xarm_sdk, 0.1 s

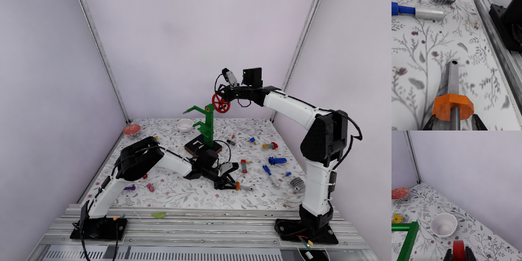R 516 -102 353, 68 68 -28, 71 -71 0, 12. L 184 -159 31, -20 -87 -45, -96 8 27, 33. Camera -176 4 666, 77 2 -64, 1 -100 -2
right.set_servo_cartesian([516.3, -101.6, 352.5, -180.0, -73.6, 45.1])
right.set_gripper_position(103)
left.set_servo_cartesian([184.3, -159.1, 31.3, 149.5, -58.5, -68.2])
left.set_gripper_position(294)

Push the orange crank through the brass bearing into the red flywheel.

right.set_gripper_position(0)
left.set_servo_cartesian([184.3, -160.0, 33.2, 149.6, -59.1, -68.4])
left.set_gripper_position(292)
